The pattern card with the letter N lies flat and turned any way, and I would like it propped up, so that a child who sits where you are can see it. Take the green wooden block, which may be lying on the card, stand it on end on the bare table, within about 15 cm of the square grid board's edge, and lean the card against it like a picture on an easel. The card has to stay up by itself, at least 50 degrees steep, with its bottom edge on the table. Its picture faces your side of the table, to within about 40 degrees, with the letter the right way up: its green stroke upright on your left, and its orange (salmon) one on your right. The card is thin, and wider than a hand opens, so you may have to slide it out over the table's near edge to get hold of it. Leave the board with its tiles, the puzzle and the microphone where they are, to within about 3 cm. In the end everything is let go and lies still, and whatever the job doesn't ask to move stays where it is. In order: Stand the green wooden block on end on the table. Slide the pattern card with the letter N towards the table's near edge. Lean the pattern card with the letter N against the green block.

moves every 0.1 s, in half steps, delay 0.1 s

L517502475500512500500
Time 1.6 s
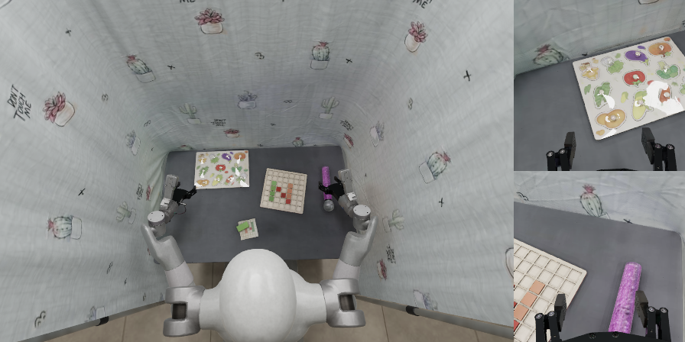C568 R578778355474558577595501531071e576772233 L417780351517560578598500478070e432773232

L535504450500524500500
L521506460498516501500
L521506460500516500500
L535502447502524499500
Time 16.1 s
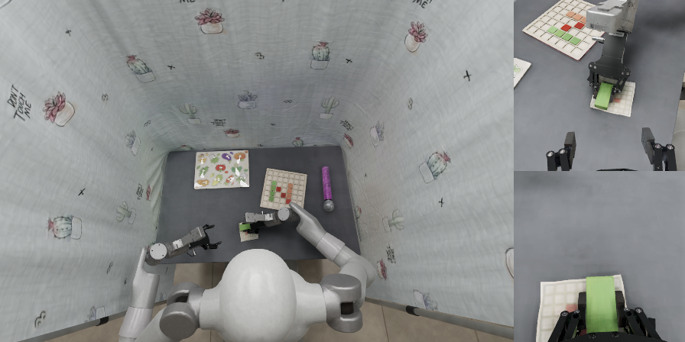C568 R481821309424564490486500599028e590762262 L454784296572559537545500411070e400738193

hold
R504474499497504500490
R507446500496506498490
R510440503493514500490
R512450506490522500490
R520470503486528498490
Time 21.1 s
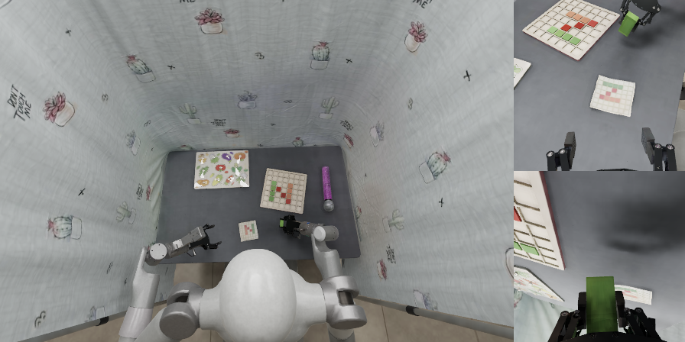C568 R527808312443576530488528405028e573769214 L454784296572559537545500411070e400738193

R516494508481530511490e505500504
R516494508481530511490e511500505
R522498506479528508490
R518502507481526509490
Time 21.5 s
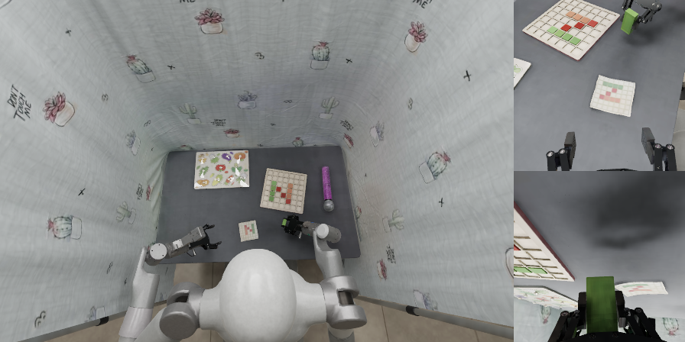C568 R531809312444577529466510407028e573769214 L454784296572559537545500411070e400738193

R513504511485524511490
R509512506490516507490e503500500
R505514506495510504490e509498499
R506516501497506500490
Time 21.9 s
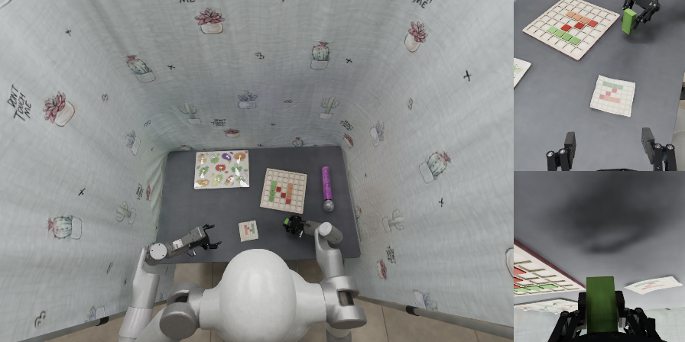C568 R532811313444577530454501411028e572769214 L454784296572559537545500411070e400738193

R501512502498504501490
R501506502
R500504503
R501506504
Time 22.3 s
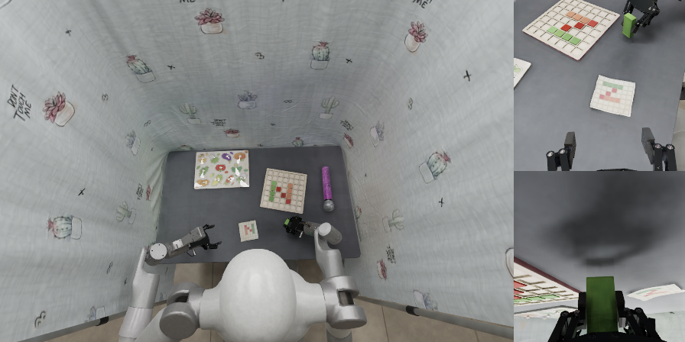C568 R533814313444577530453500412028e572769214 L454784296572559537545500411070e400738193

R501508504
R500506503
hold
R498496504
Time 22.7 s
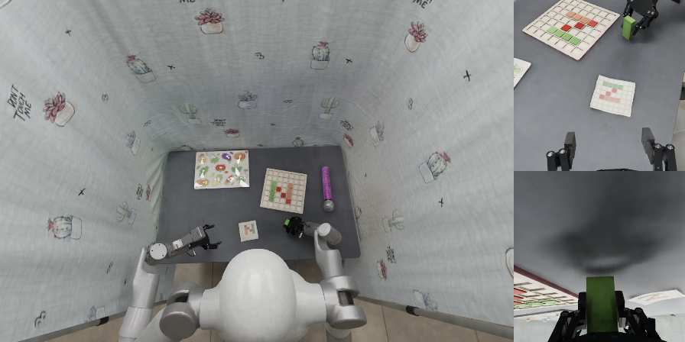C568 R533816313444577530453500412028e572769214 L454784296572559537545500411070e400738193

R498496504
R498496504
R501496504
R501496504
R502498503
R501498502
hold
R500504500
R500508500
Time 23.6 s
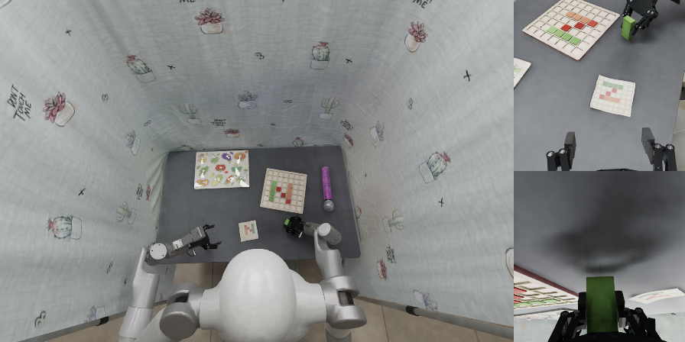C568 R533816314444577530453500412028e571769214 L454784296572559537545500411070e400738193

R500514500
R499514498
R499514498
R499514498
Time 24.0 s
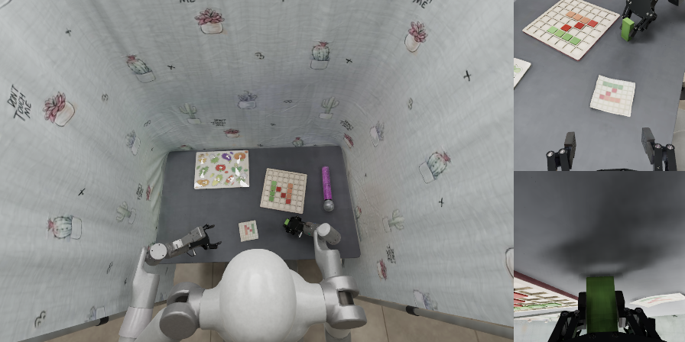C568 R533818314444577531453501412028e571769214 L454784296572559537545500411070e400738193

R499516496
R500500500500500500490
R500500500
hold
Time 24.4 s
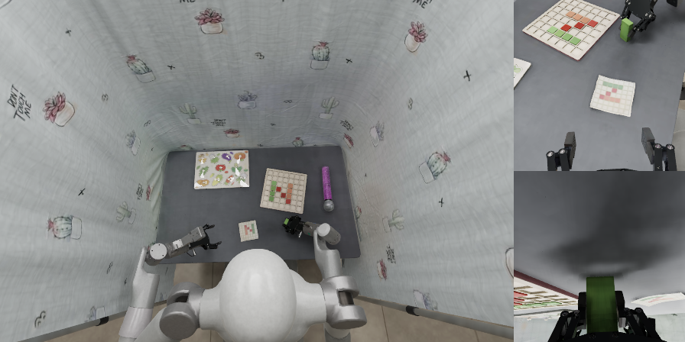C568 R532818314443576531453501412028e571769214 L454784296572559537545500411070e400738193

hold
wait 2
R499502498500500500525
R499502498500500500525
R499502498500500500521
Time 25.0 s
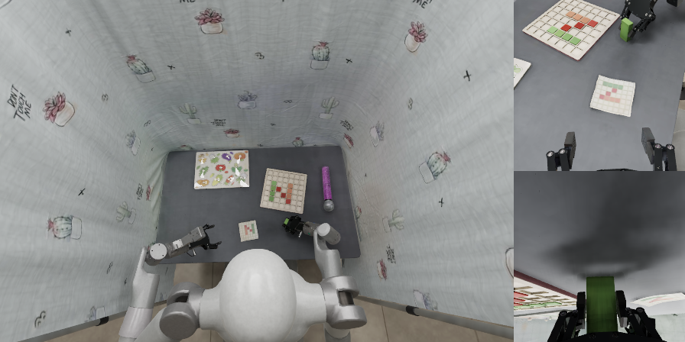C568 R532818314443576531453501412048e571769214 L454784296572559537545500411070e400738193

R500502500500500500505
hold
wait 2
R517476493
R533452484
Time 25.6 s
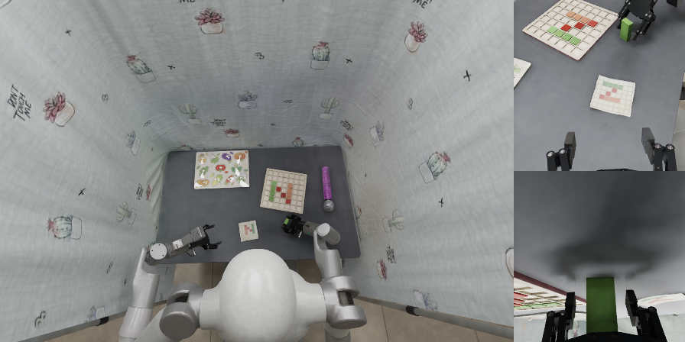C568 R533816314443576531453500412052e571769213 L454784296572559537545500411070e399738193

R530460490
R536468506503506498500 Le488486504
R550460518504510499500 Le485484503
R541468515504508499500
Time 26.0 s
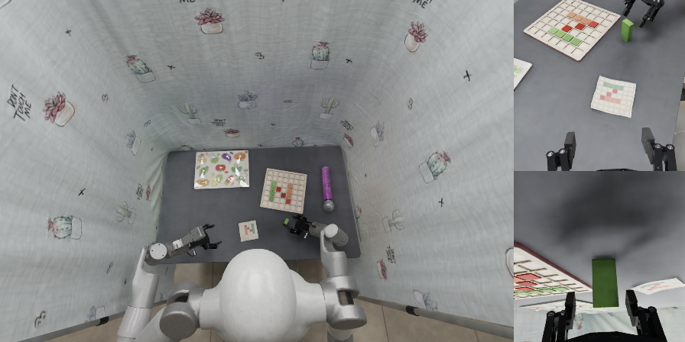C568 R541808314444576534450502414052e573768213 L454784296572559537545500411070e399737193

R538480532505512496500
R544484547506518498500
R551484557508520497500
R529490536504512499500
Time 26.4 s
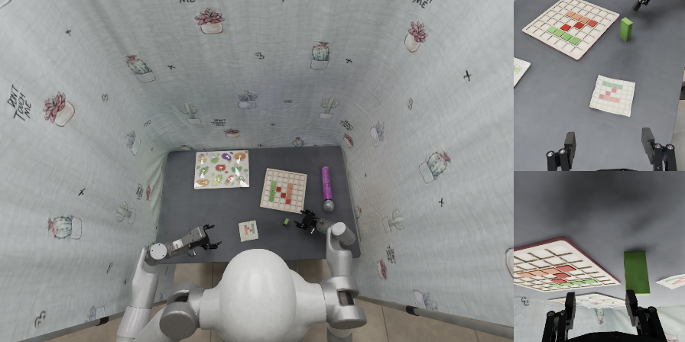C568 R549805321450576542441506420052e574769215 L454784296572559537545500411070e398736194

R524490532504510499500e487510519
R529492536505512496500e485510521
R526490536506512498500 Le490490503
R522492531504510499500 Le490490503
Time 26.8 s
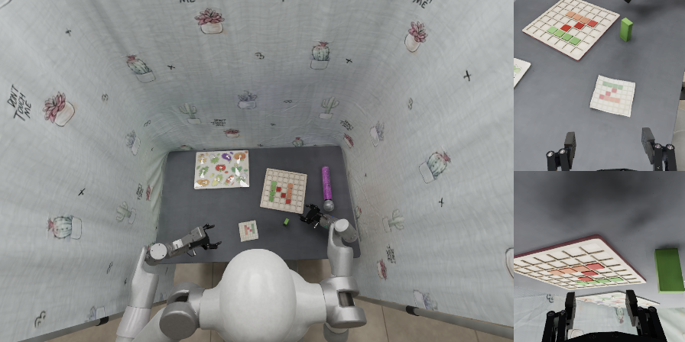C568 R554804328455575548435509424052e572770218 L454784296572558537546500411070e398736194

R520494525502508499500
R516494518502506499500
R513496515502506499500
R515496514
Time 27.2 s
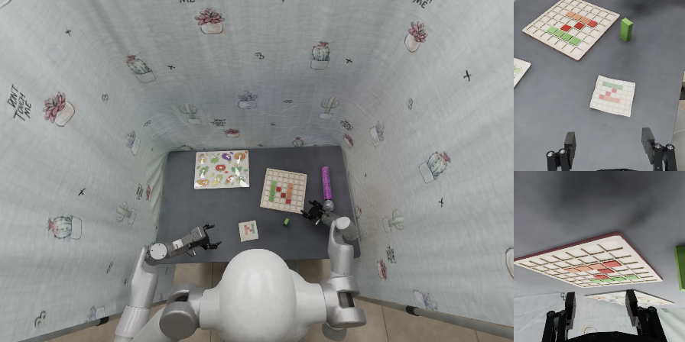C568 R557804331457575551432510428052e572771221 L454784296572559537545500411070e397735194

R512496513502504499500
R511496512
R511496512502504499500
R512496513502506499500
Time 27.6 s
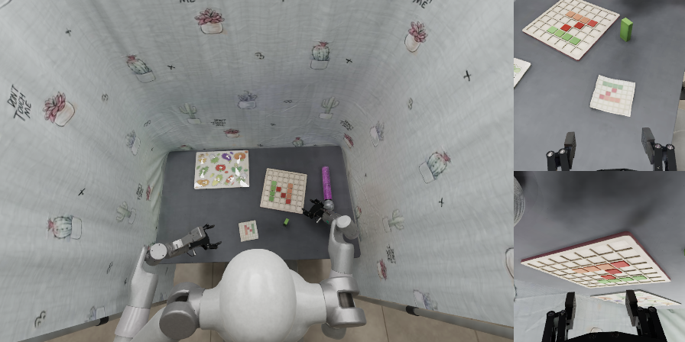C568 R558803333459575552430511429052e571771222 L454784296572559537545500411070e397735194

R510496510
R504496505
R504498502
R504498502
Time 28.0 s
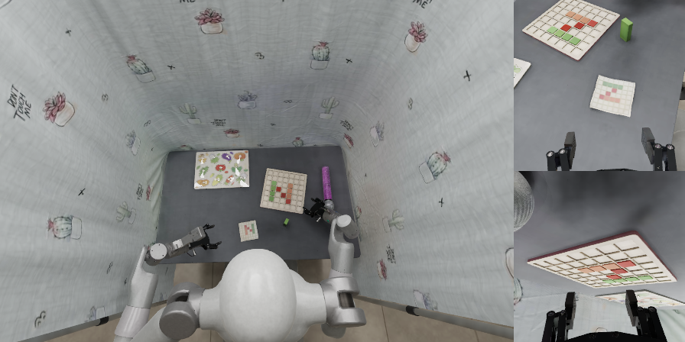C568 R560803334460575553429512430052e571772223 L454784296572559537545500411070e397735194

R504498502
R502498503
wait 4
L500510503500498500500e506506498
L500536507498490501500e522526493
L509568513497482502500e548550487
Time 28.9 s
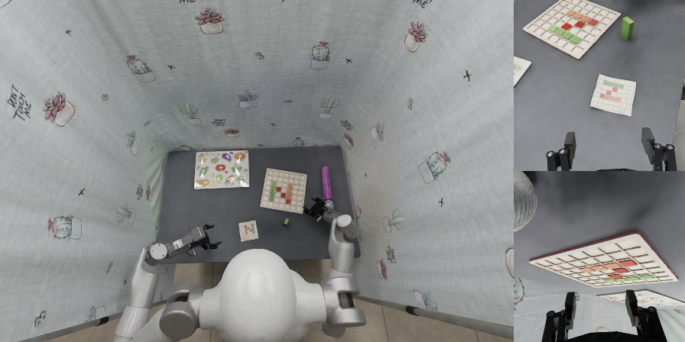C568 R560803334460574553429512430052e571772223 L454787297570560539548500412070e400738193

L530592518496480501500e570570491
L561598522498480497500e586582499
L593590526498484494500e595582508
L620572529501492494500e597576518
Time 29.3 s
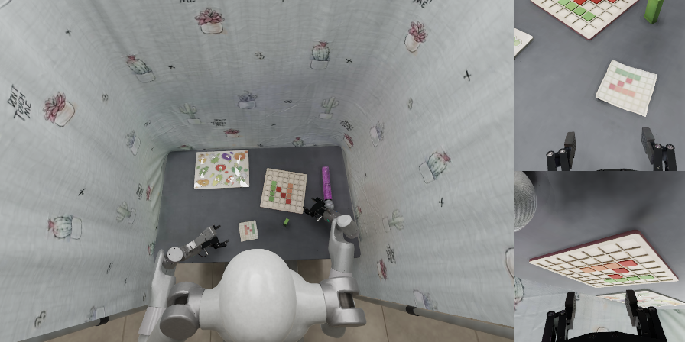C568 R560803334460574553429512430052e571772223 L464808301563562547560499420070e415751193

L626546534504496495500e590564526
L614524531504500495500e573548526
L575506522e546528519
L533498511e519512509
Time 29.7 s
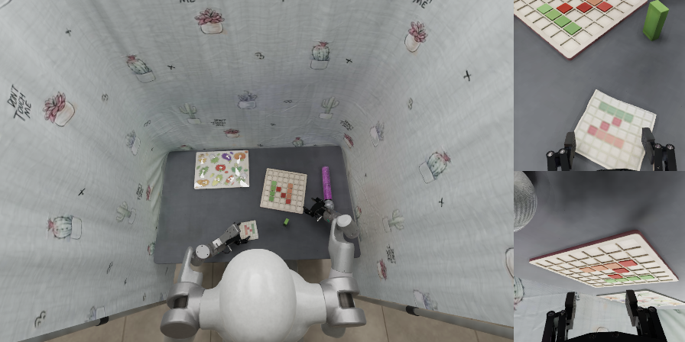C568 R560803334460574553429512431052e571772223 L485815306564559548561499420070e429761196

L508498504
hold
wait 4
L519506516503498500500
L537512530
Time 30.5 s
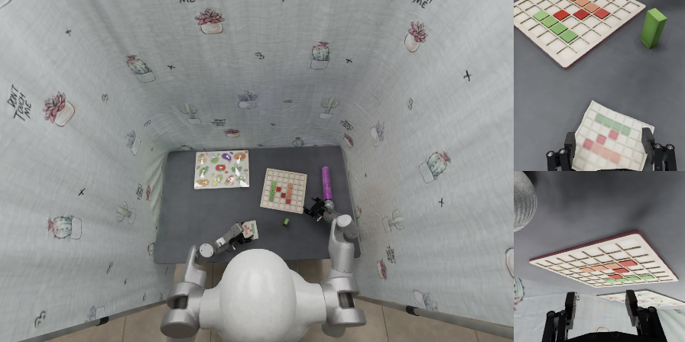C568 R560803334460574553429512431052e571772223 L487816308564559550561500421070e431763198

L530506520
L523506518
L524512520
L527508520
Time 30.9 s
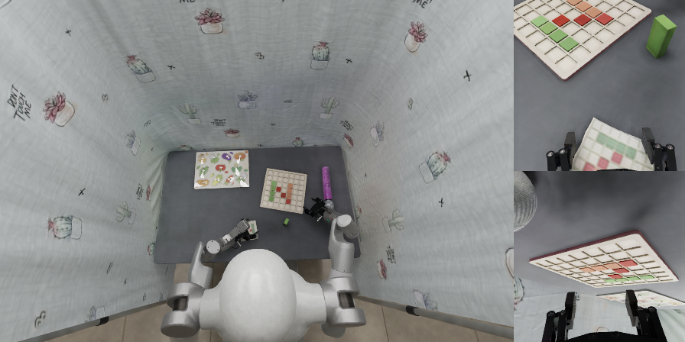C568 R560803334460574553429512431052e571772223 L493818312564559550561500421070e434766202

L518504514
L511508509
L508512507
L508512507
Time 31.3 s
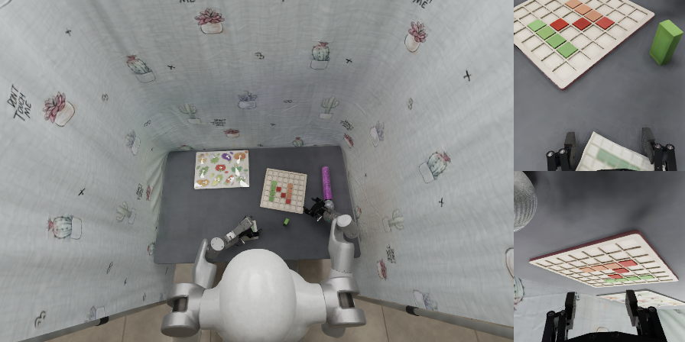C568 R560803334460574553429512431052e571772223 L496820314564559550561500421070e436768205

L506508505
L504508502
L501508502
L500508500
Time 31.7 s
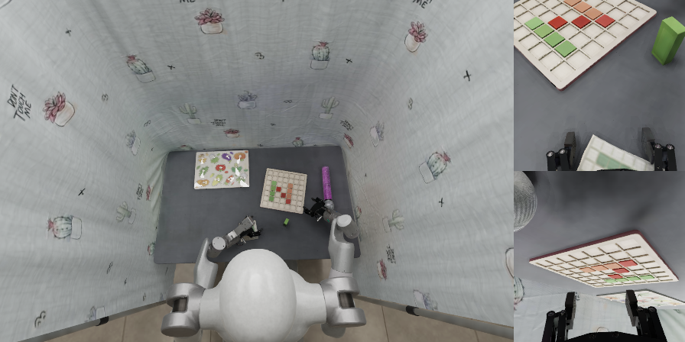C568 R560803334460574553429512431052e571772223 L497822315564559550561500421070e437768206

L500506500
L500506500
Le488498501
Le488498501
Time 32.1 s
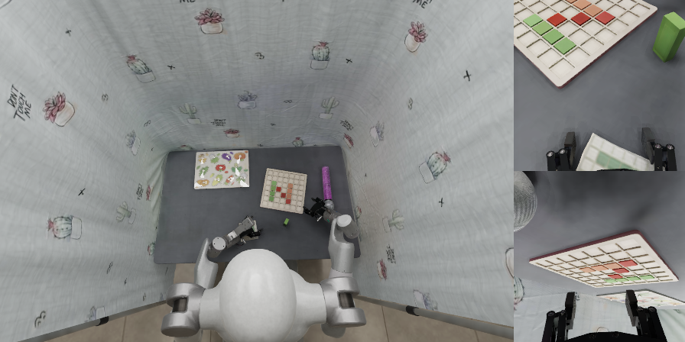C568 R560803334460574553429512431052e571772223 L497823315564558550562500421070e437768206

hold
hold
hold
L500506500
L500510500
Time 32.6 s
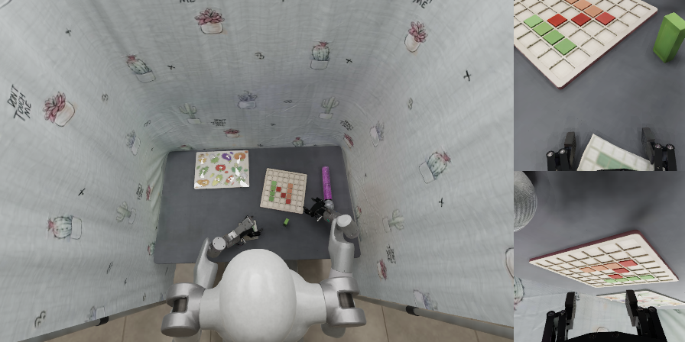C568 R560803334460574553429512431052e571772223 L497823315564558550561500421070e436768207

L500500500
L500500500
hold
hold
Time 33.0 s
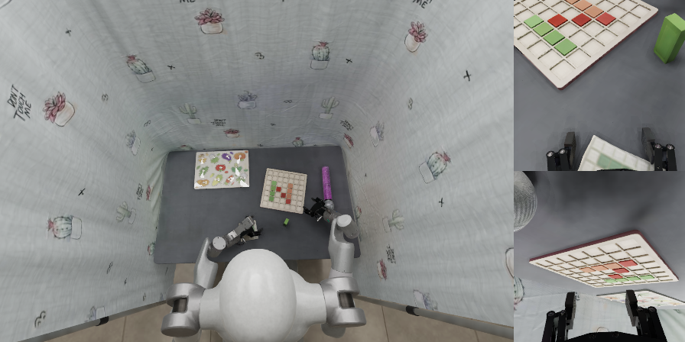C568 R560803334460574553429512431052e571772223 L497823315564558550561500421071e436768207

hold
L492502493
L484504485
L477506472500504500500
L473508463500510500500
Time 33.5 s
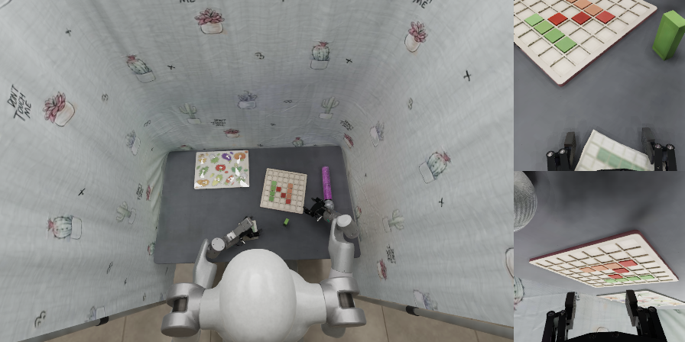C568 R560803334460575553429512431052e571772223 L495823313565558550560501420071e433767205

L470508455498516501500
L467508448498520501500
L464508447498522501500
L462508448497522502500
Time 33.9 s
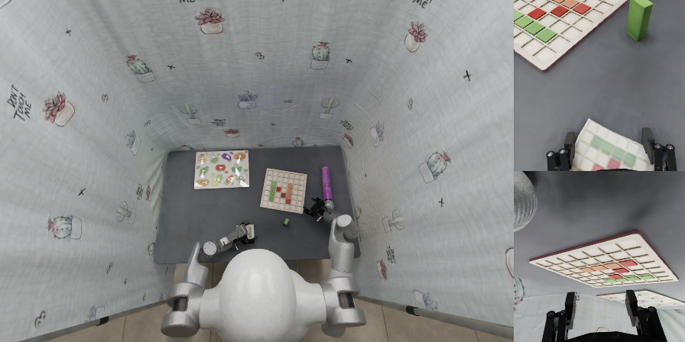C568 R560803334460575553429512431052e571772223 L489823304572557540548501412071e426764203

L459508451498522504500
L459508451500522503500
L456508453498522501500
L454508454497522502500
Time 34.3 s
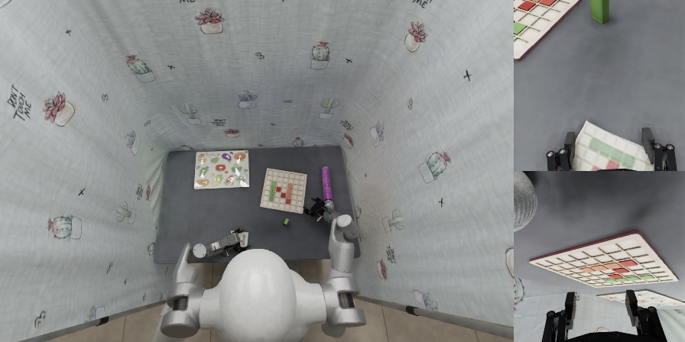C568 R560803334460575553429512431052e571772223 L482823294577557527533501406071e417760202

L451508457498520504500
L451508459498516501500
L447508462498506501500
L447508465
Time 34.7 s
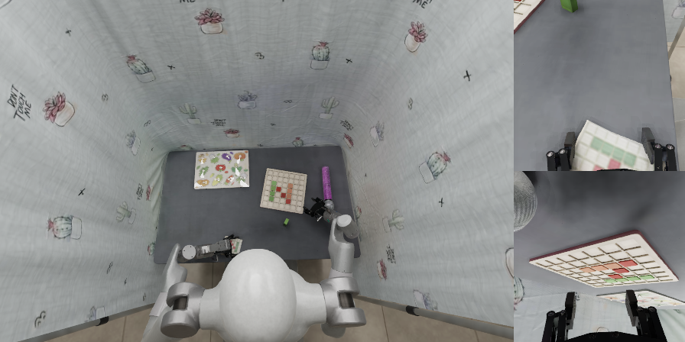C568 R560803334460575553429512431052e571772223 L473822287580557519523501403071e410755202

L448510463497496502500e470460475
L452510465497494502500e472460476
L464510472498496504500
L470510475498496504500
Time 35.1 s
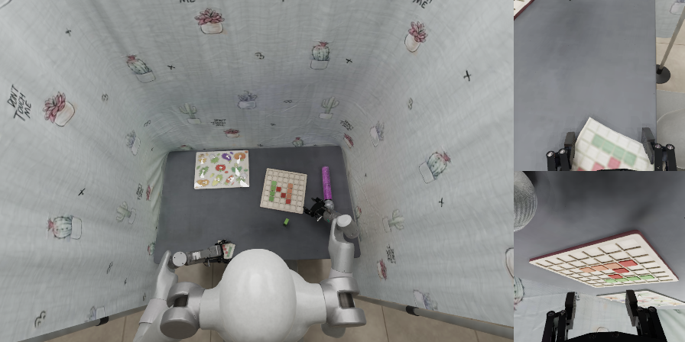C568 R560803334460575553429512431052e571772223 L465822282579557522526501403071e406749198

L471510477
L475510479497496502500
L477510482
L480510483
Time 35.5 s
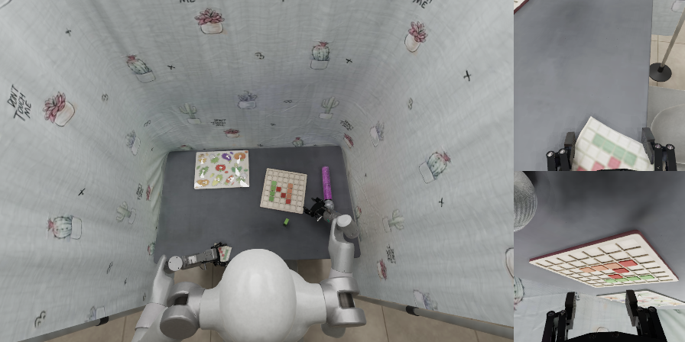C568 R560803334460575553429512431052e571772223 L461822279579557524528501404071e405746195

L485508486
L486508488497498502500
L485508486
L485508486
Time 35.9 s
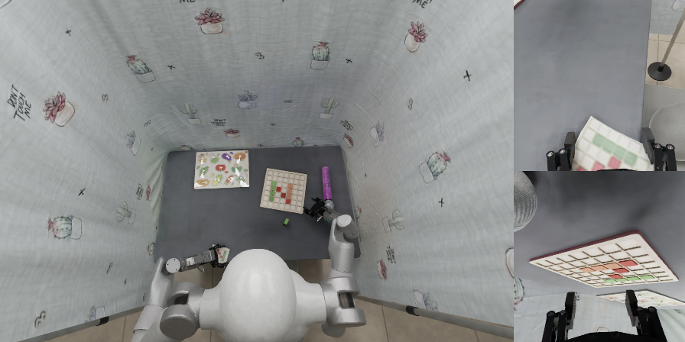C568 R560803334460575553429512431052e571772223 L459823277578557524529501404071e405745194

L485508486498498501500
L487508489
L492508493
L494508495
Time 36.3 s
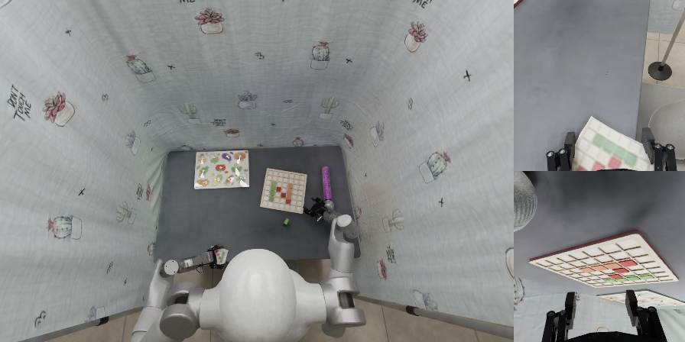C568 R560803334460575553429512431052e571772223 L458823277578557525530501404071e405744193

L494508495
L494508495
L494508495
L494508495
L494508495
L482508493
L471508491
L474508492
L478508494
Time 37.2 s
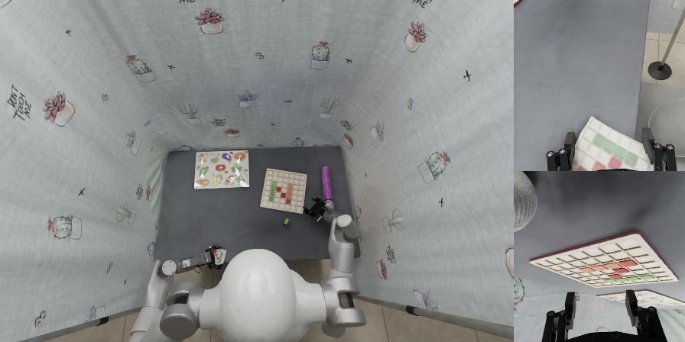C568 R560803334460575553429512431052e571772223 L456823276578557525530501405071e404743193

L478508494
L477508492498498504500
L480508493
L482508493
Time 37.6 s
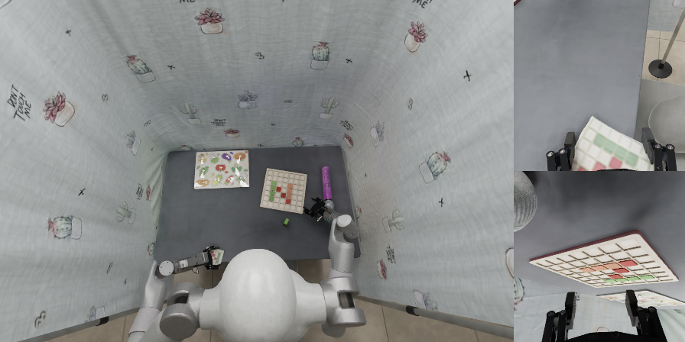C568 R560803334460575553429512431052e571772223 L453823276578557525530501405071e403742193

L482508493
L480508493e485488503
L484508495e485488503
L491508494
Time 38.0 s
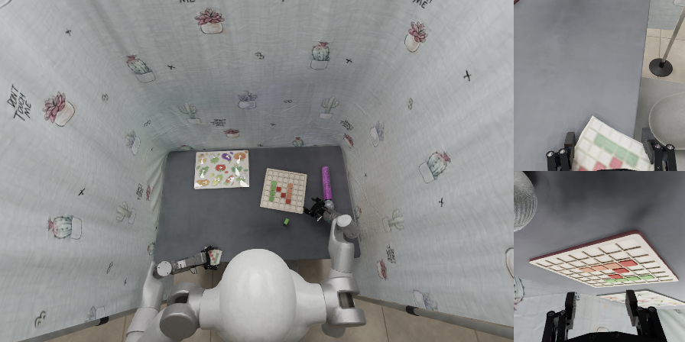C568 R560803334460575553429512431052e571772223 L451823276578558525530501405071e402741193

L494508495
L494508495
L494508495
L494508495
L494508495
L494508495
L494508495
L496490495498498501500
L499470496
L502456496496492498468
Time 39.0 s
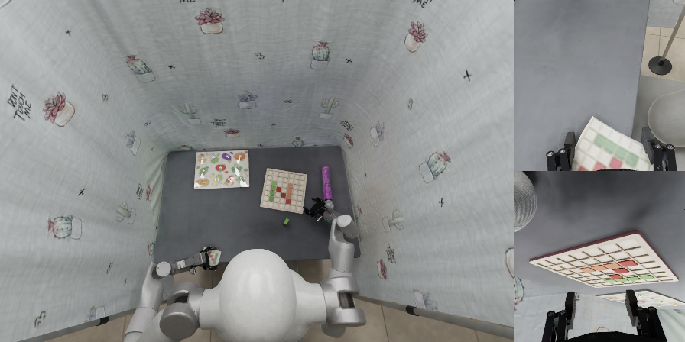C568 R560803334460575553429512431052e571772223 L450820275577559525531500405071e402739192

L499454496495486496468
L499466491492478493479
L499476488490470490495
L502484486487468489500
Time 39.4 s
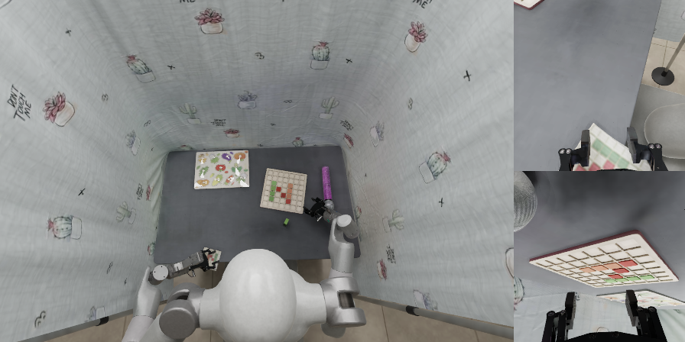C568 R560803334460575553429512431052e571772223 L450813274575557534546493411039e405734185

L503486488486466488500
L503486488488466487500
L503488488491466487500
L502488489491466487500
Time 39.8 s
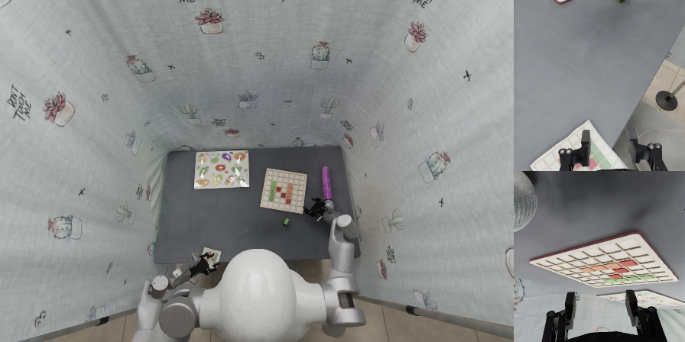C568 R560803334460575553429512431052e571772223 L450811272570554547565481426039e413730177

L502486489489466485500
L502486489489466485500
L503488488491466484500
L502488489491466484500
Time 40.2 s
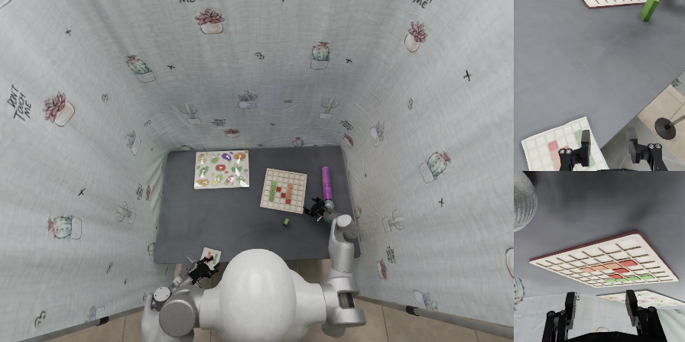C568 R560803334460575553429512431052e571772223 L450809269562551560578468446039e423726170

L502488489491466484500
L503486488493466483500e576484475
L503488488493466483500e581486478
L500488490494464482500
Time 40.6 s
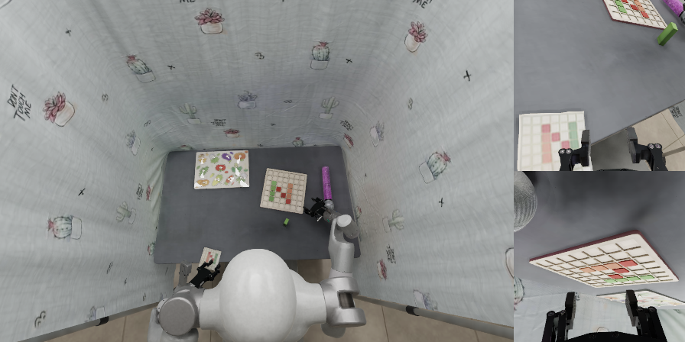C568 R560803334460575553429512431052e571772223 L451807267552549571584456469039e434722165

Re499500498 L501494494497480490500e520482493
Re499500498 L500498497e482484499
L499494496498486494500
Re499500498 L501496494497486492500e502482496
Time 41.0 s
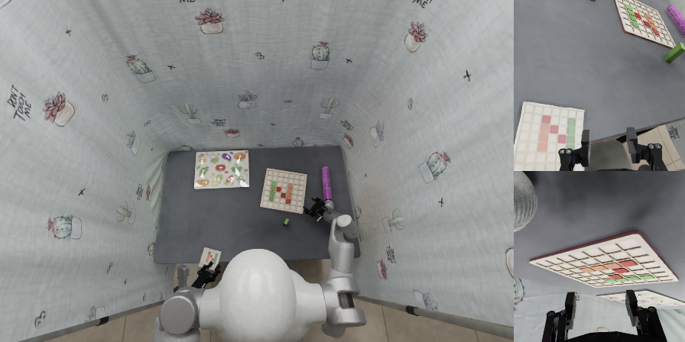C568 R560803334460575553429512431052e571772223 L450806266545547576584450481039e439719164

L502498493499480488500
Re499500498 L502498496500486493500e500488497
L501504492497480490500
Re500500497 L501500494499486491500e499490498
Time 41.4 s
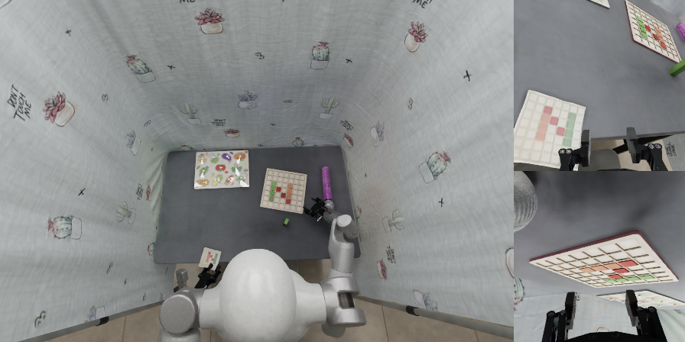C568 R560803334460575553429512431052e571772223 L451806265539545580583444491039e441716163

L501506492496480488500
Re499500498 L501502494499486491500e497492500
L500506493499480488500
Re500500497 L499504496500486493500e494494499
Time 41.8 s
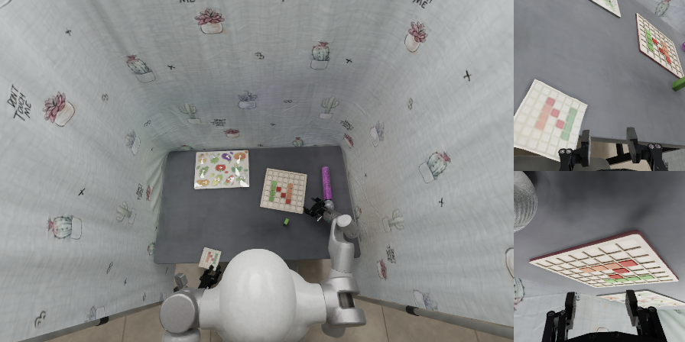C568 R560803334460575553429512431052e571772223 L451807263532544584578438502039e442715162

L501506492499480488500
Re499500498 L500502493499486491500e494494499
L501506492499480488500
Re500500497 L501502494500486493500e493496500
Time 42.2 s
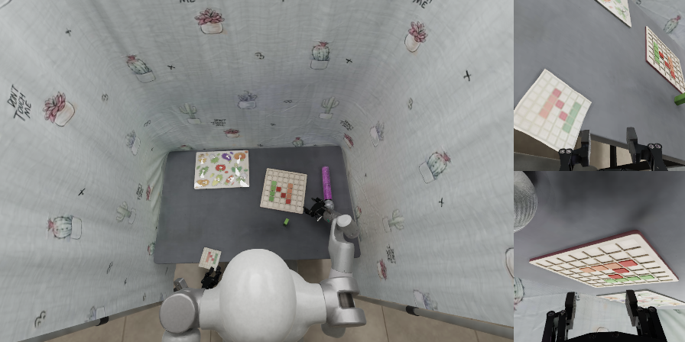C568 R560803334460575553429512431052e571772223 L451808262524542587573433512039e442714162

L501506492500480490500
Re499500498 L499502496501486492500e488500501
L502506493501482487500e496502501
Re500500497 L499504496500486490500e488502501
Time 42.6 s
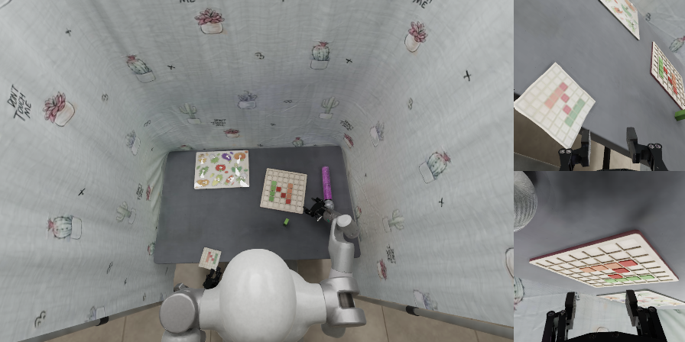C568 R560803334460574553429512431052e571772223 L451809261516541590566428521039e442714162

L502506493502480489500
Re499500498 L499504496501486492500e491504501
L501506494502482489500e496506501
L499506491503474483500
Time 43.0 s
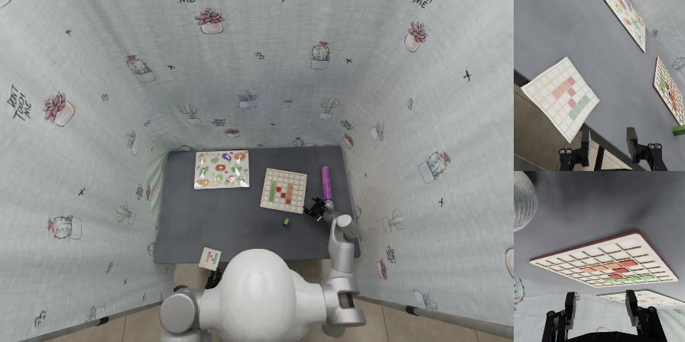C568 R560803334460574553429512431052e571772223 L451810259508539592558423528039e442715162

Re499500498 L502506493502482489500e501508502
L501506494503480490500
L501508492504474485500
Re500500497 L502504493503482490500e490512503
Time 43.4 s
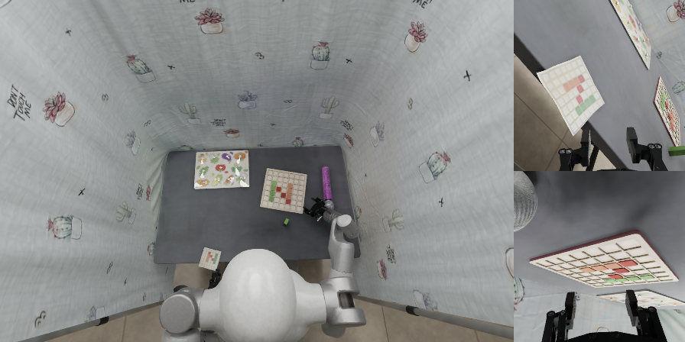C568 R560803334460575553429512431052e571772223 L451812257496537593544417535039e443717163

L499504496504486492500e475514503
L502506496503486490500
L501506494503482488500
L500504493505478486500e502518503
